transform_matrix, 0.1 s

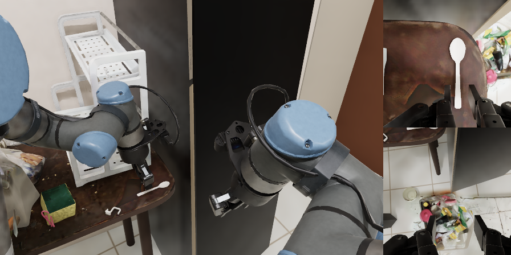R 345 -57 190, 34 25 -91, 60 -80 0, 48. L 509 196 41, 12 -12 -99, -73 -68 0, 23. Camera -101 -70 698, 79 17 -58, 21 -98 0
right matrix: 0.728 0.597 0.337 0.345 0.541 -0.802 0.253 -0.057 0.421 -0.002 -0.907 0.190; gripper: 0.048
left matrix: 0.669 -0.734 0.120 0.509 -0.723 -0.680 -0.123 0.196 0.172 -0.004 -0.985 0.041; gripper: 0.023

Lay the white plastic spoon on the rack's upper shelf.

right matrix: 0.729 0.597 0.336 0.345 0.541 -0.803 0.251 -0.057 0.420 -0.001 -0.908 0.190; gripper: 0.047
left matrix: 0.670 -0.733 0.118 0.511 -0.723 -0.680 -0.121 0.193 0.169 -0.004 -0.986 0.019
